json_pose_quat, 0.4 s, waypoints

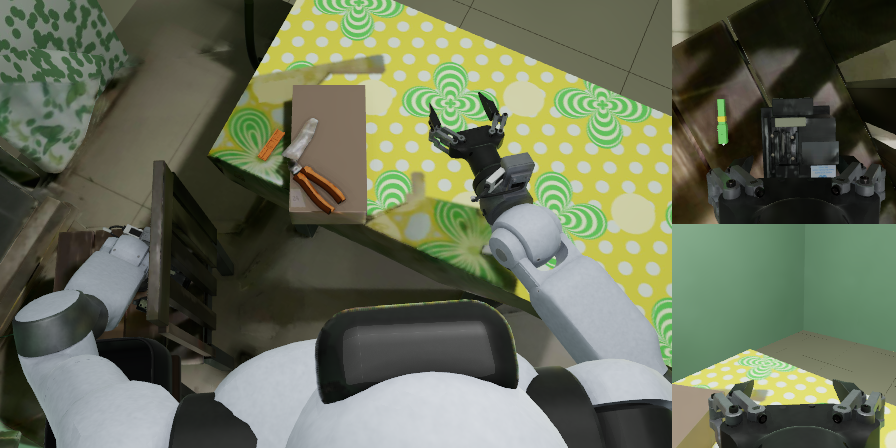R 544 -214 843, 96 15 -25, 15 -99 -1, 89. L 364 418 354, 0 0 -100, -45 -89 0, 89. Camera 33 36 1736, 32 -3 -95, -8 -100 0
{"right": {"position": [0.544, -0.214, 0.843], "rotation": [0.049, -0.789, -0.059, -0.610], "gripper": 0.089}, "left": {"position": [0.364, 0.418, 0.354], "rotation": [0.001, -0.973, 0.231, -0.001], "gripper": 0.089}}

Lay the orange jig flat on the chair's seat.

{"right": {"position": [0.544, -0.215, 0.840], "rotation": [0.046, -0.790, -0.063, -0.608], "gripper": 0.090}, "left": {"position": [0.363, 0.416, 0.354], "gripper": 0.090}}
